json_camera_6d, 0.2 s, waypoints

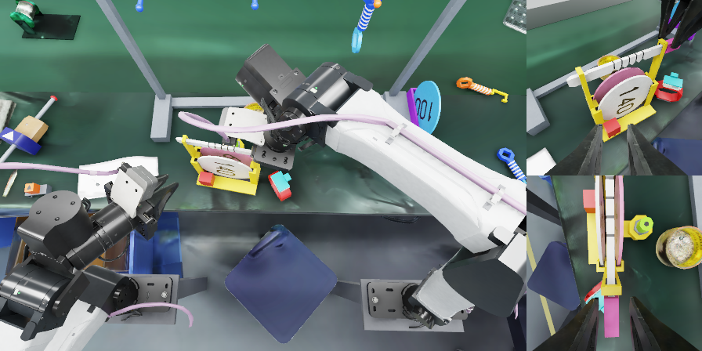R 0 -48 574, -30 19 94, 19 -95 25, 24. L -177 16 551, 58 -54 61, 77 60 -20, 20. Camera 715, -2 -30 -95
{"right": {"position": [0.000, -0.048, 0.574], "rotation": [-0.936, -0.255, -0.243, 0.192, -0.948, 0.253], "gripper": 0.024}, "left": {"position": [-0.177, 0.016, 0.551], "rotation": [0.262, -0.585, -0.768, 0.772, 0.604, -0.197], "gripper": 0.020}}

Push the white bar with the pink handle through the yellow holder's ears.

{"right": {"position": [0.002, -0.044, 0.578], "rotation": [-0.940, -0.254, -0.228, 0.192, -0.946, 0.263], "gripper": 0.026}, "left": {"position": [-0.177, 0.016, 0.551], "rotation": [0.263, -0.586, -0.767, 0.772, 0.605, -0.197], "gripper": 0.020}}
